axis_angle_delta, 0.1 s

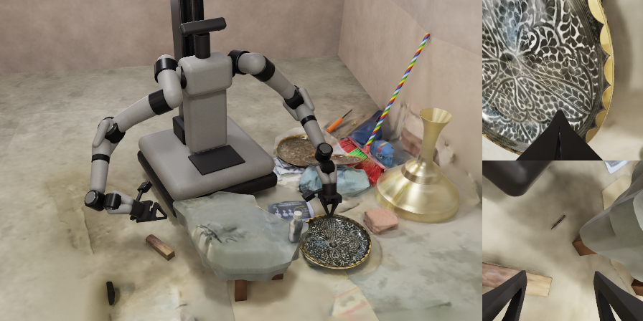R 274 -332 169, 3 74 -67, 74 44 51, 59. L 488 300 87, 33 -10 -94, -90 26 -35, 0. Camera 1642 -719 1373, -73 39 -56, 47 88 0

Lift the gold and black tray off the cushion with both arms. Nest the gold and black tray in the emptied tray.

right position: 0.0 0.0 0.0; gripper: 6.0
left position: 2.5 -1.5 -2.4; rotation: 0.16 0.37 0.92 1.2
